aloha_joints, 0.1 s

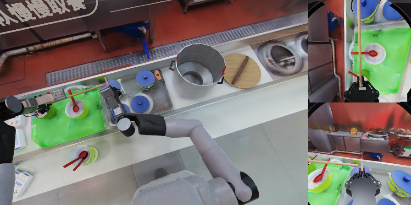R joints 53 2 -67 -88 64 23 -69, 576 122 152, 95 16 -26, 16 -99 0, 6. L joints -122 54 128 -66 -21 8 -63, 585 434 153, 42 3 -91, -90 -5 -42, 10. Camera 187 4 845, 32 -11 -94, -31 -95 0
[-2.130, 0.946, 2.232, -1.156, -0.375, 0.141, -1.106, 0.14, 0.933, 0.027, -1.166, -1.529, 1.122, 0.401, -1.202, 0.08]

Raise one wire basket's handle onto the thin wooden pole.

[-2.129, 0.927, 2.226, -1.161, -0.391, 0.153, -1.114, 0.00, 0.933, 0.027, -1.166, -1.529, 1.122, 0.401, -1.202, 0.00]
